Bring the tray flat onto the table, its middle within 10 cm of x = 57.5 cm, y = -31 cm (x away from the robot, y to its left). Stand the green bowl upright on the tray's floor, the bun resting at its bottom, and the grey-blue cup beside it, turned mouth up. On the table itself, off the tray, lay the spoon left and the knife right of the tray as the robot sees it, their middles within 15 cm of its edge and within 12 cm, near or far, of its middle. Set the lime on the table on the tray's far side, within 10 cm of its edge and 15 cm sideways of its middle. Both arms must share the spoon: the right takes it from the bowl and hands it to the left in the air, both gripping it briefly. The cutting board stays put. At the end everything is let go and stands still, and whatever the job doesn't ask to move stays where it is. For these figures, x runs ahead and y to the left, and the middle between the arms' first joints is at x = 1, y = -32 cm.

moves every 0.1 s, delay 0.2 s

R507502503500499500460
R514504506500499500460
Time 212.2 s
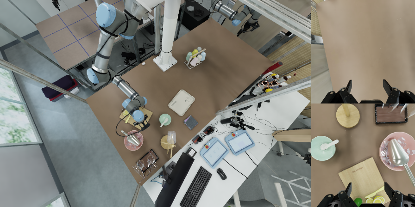C573 R463754286493600500419495441088 L764739554510599512413514453088

R533509513500498499460
R551512519500496499490
R572517527500495498465
R587521534500493498479
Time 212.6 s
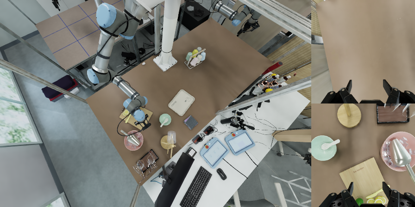C573 R466755287493600501420495441073 L764739554510599512413514453088

R598525538500492498493
R604527541500492498500
R607528543500491497500
R608530543500491497500
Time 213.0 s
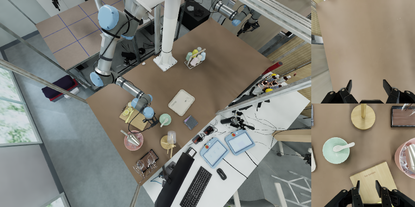C573 R485760294494600500423496437046 L764739554510599512413514453088

R608532544500490497500
R608533544500490497500
R608535543500491497500
R607537543500491498500
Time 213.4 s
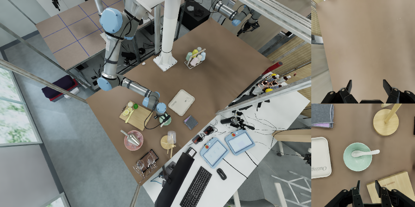C573 R511767305497600500428498431045 L764739554510599512413514453088

R602542541500493498500
R598547540500494498500
R582550534500495498500
R569552528500496499500
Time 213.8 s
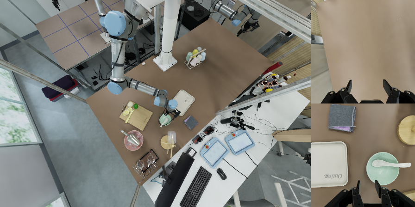C573 R536776315499600500433499426045 L764739554510599512413514453088

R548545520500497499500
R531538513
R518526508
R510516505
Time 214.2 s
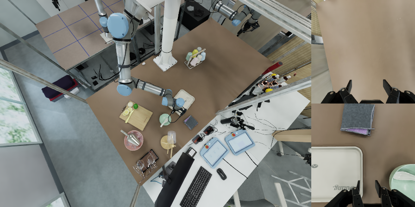C573 R554788321500600500436500424045 L764739554510599512413514453088

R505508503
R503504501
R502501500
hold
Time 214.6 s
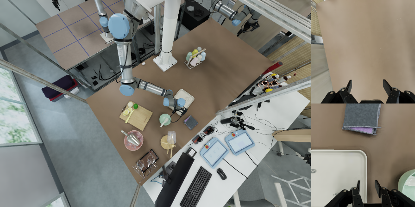C573 R557793323500600500436500423045 L764739554510599512413514453088

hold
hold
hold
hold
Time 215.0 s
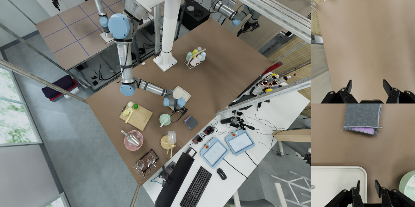C573 R557794323500600500436500423045 L764739554510599512413514453088

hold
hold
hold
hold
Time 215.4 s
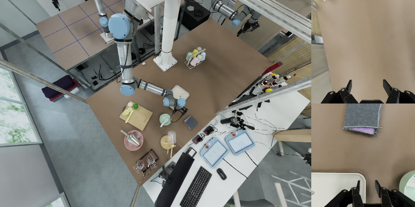C573 R557794323500600500436500423045 L764739554510599512413514453088

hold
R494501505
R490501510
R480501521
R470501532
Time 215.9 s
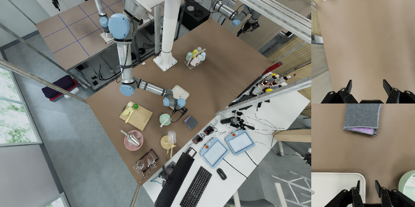C573 R557793323500600500436500423045 L764739554510599512413514453088

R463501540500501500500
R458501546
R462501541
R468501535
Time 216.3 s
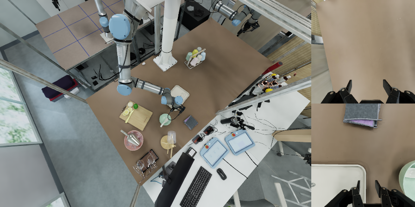C573 R550793329500600500436500423045 L764739554510599512413514453088

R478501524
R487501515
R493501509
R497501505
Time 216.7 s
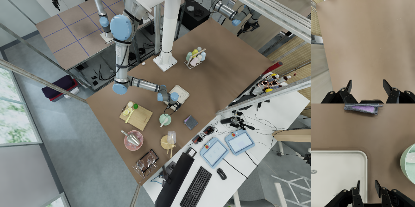C573 R542793338500600500435500424045 L764739554510599512413514453088

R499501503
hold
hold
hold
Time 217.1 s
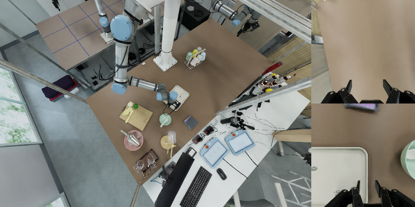C573 R541793339500600500435500424045 L764739554510599512413514453088

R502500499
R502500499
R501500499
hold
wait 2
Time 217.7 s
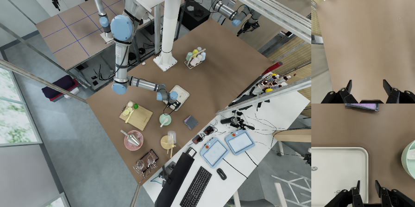C573 R541793340500600500435500424045 L764739554510599512413514453088

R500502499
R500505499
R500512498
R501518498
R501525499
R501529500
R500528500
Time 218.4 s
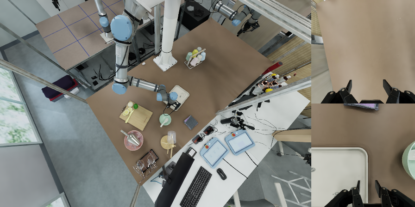C573 R541796339500600500435500424045 L764739554510599512413514453088

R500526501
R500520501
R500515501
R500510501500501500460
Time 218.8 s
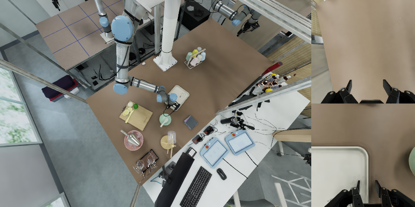C573 R541802338500600500435500424045 L764739554510599512413514453088

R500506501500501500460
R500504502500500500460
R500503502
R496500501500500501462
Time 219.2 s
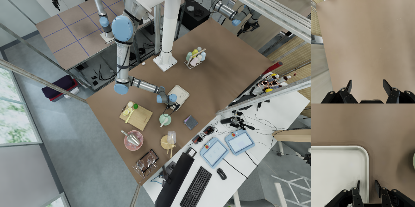C573 R542804339501600500435501424042 L764739554510599512413514453088

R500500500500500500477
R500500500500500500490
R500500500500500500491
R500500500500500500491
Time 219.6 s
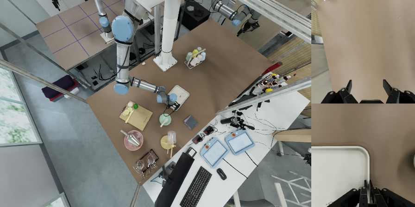C573 R542804339501600500435501424010 L764739554510599512413514453088

R501499501
R502497501
R508496505500501500491
R514494508
R528494516500504500491
R539494524500505500491
R553496533500507500491
R563498539500508500491
R571499543500509500491
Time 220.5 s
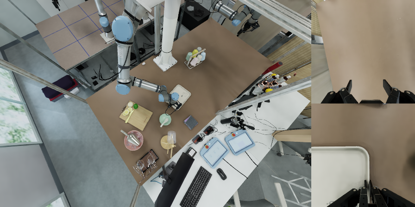C573 R548802342501600500433501425009 L764739554510599512413514453088

R576500547500509500491
R576500547500509500491
R574501546500509500491
R565501541500508501491
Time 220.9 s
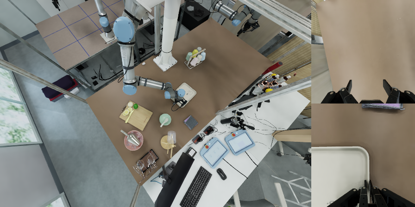C573 R564802351501600500428501430009 L764739554510599512413514453088

R556502536500507501491
R541502527500505501491
R529502520500504500491
R518502513500502500521
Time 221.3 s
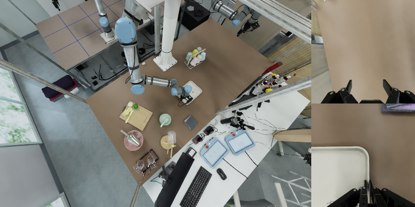C573 R581802361501600500424501435009 L764739554510599512413514453088

R510502508500502500521
R506501505500501500521
R503501504500500500521
R501501503500500500518
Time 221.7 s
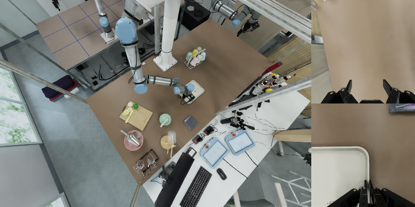C573 R586802365501600500422501437010 L764739554510599512413514453088

R500501502
hold
hold
hold
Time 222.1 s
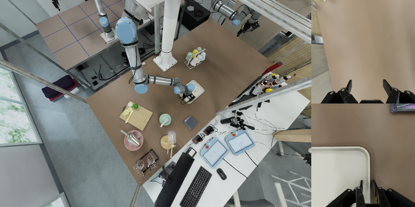C573 R587802365501600500422501437030 L764739554510599512413514453088

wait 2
R499494499
R497489497
R488479490500503499500
R478471481500505499500
R462465468501508498510
R448461457501511497510
R435464447502516495510
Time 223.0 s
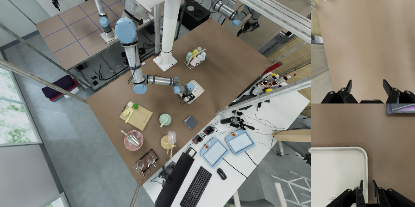C573 R585798364502600500421501439030 L764739554510599512413514453088

R426467440502519493510
R421471436502524491505
R418474434502528490500
R416477433503530490500
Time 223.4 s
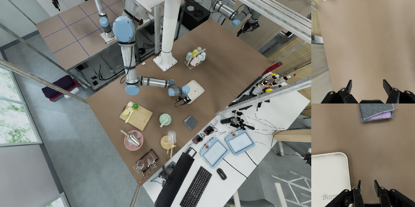C573 R570790352505600501414505448040 L764739554510599512413514453088

R415479432503531489500
R414480431503530490500
R414481431503529490500
R413482431502528490500
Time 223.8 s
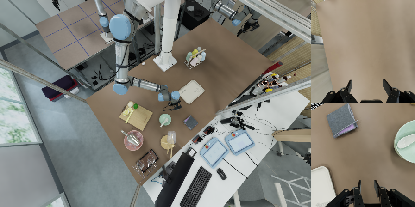C573 R551785336514599501405513471040 L764739554510599512413514453088

R413483431502527490500
R416489432502526491500
R419493434502525491500
R431501442502522493500
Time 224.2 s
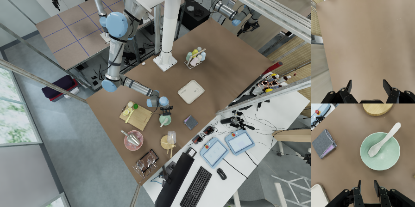C573 R531780319522598498403522494040 L764739554510599512413514453088

R442507450502519494500
R459512463502514496500
R473514474501509497500
R484511484501506498500
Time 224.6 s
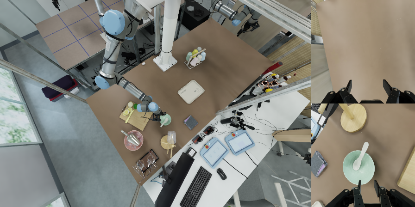C573 R514780305528596495405528512040 L764739554510599512413514453088

R491508490500503499500
R495504494
R498502496
R499500497
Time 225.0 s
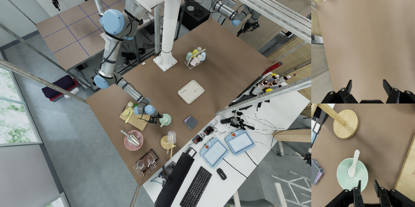C573 R509783300529595494406530518040 L764739554510599512413514453088

R500500498
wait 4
R500502500
R501504500
R502510500
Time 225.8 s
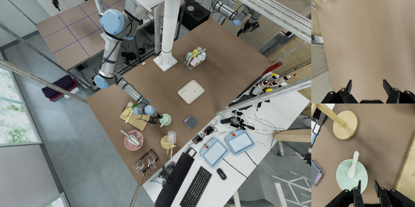C573 R509784299529595494406530519040 L764739554510599512413514453088

R504516500
R506523501
R508528500
R508529500
R509530500
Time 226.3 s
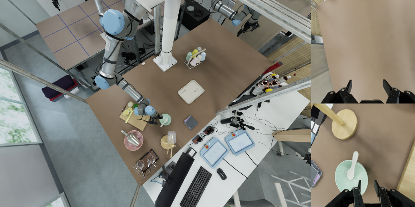C573 R509787299529595494406530519040 L764739554510599512413514453088

R508526500
R507522501
R505516501
R504512501
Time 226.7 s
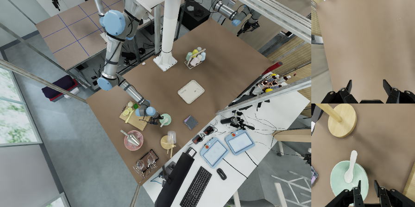C573 R511793299529595494406530519040 L764739554510599512413514453088

R502508501501500500460
R501506501501500500460
R501504502501500500460
R501503502
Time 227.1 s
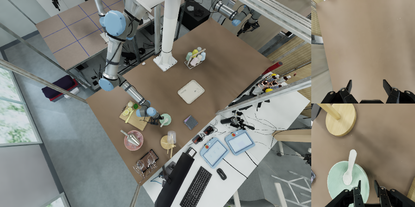C573 R512796298529595494406530519040 L764739554510599512413514453088

R501502502500500500468
R500501502500500500482
R500499502500500500494
R500496501500500500495
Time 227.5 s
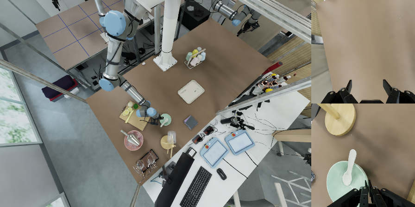C573 R512797298530595494407530519006 L764739554510599512413514453088

R500491501500500500495
R499486501
R499482500
R499479500
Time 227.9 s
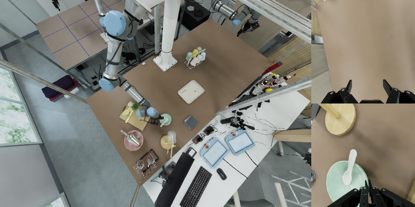C573 R513796299530595494407530519006 L764739554510599512413514453088

R499481500
R499483500
R499488500
R499492499
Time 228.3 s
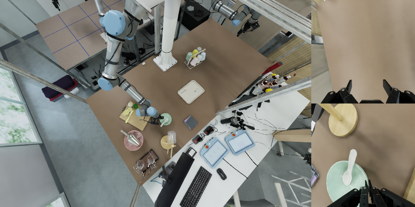C573 R513792299530595494407530519006 L764739554510599512413514453088

R499496499
R499497499
R499498500
hold
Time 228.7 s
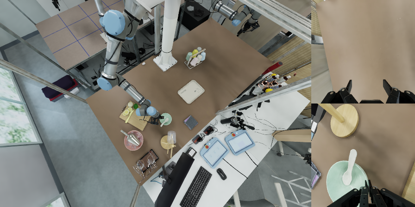C573 R513790299530595494407530519006 L764739554510599512413514453088

hold
hold
hold
R503500503
R506500507
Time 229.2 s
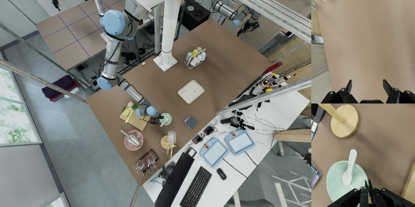C573 R513789299530595494407530519006 L764739554510599512413514453088

R515500516
R523500525
R533499536
R541498545
R547497551
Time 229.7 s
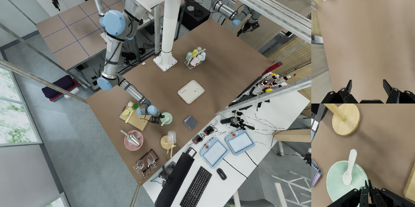C573 R515789302530595494407530519006 L764739554510599512413514453088

R550497555
R552497557
R554496558
R554496559
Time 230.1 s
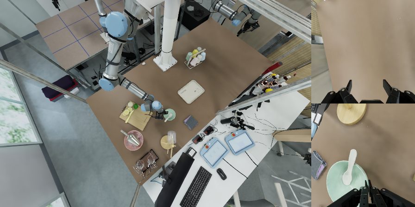C573 R526788313529595494407530519006 L764739554510599512413514453088

R554496559
R554496559
R554496559
R554497559
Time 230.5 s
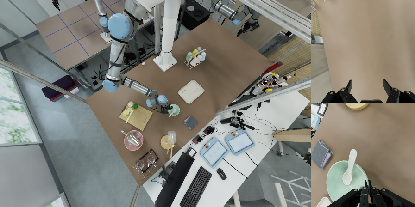C573 R538787327529595494407530519006 L764739554510599512413514453088

R554497560
R554497560
R554497560
R554497560
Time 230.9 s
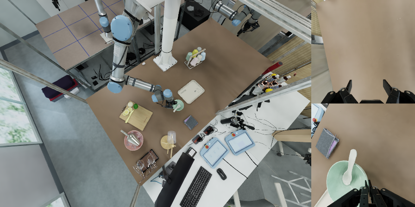C573 R551786341529595494407530519006 L764739554510599512413514453088

R554497560500499500495
R554498559
R554498559
R554500559
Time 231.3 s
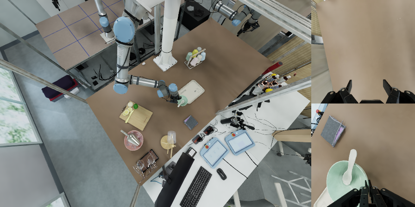C573 R563786355529595494406530519005 L764739554510599512413514453088

R554501560
R550507556
R546512551
R537519541
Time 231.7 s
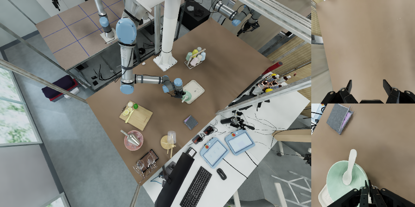C573 R576785368529595494406530518005 L764739554510599512413514453088

R529524532
R519525522
R512524514
R507519508
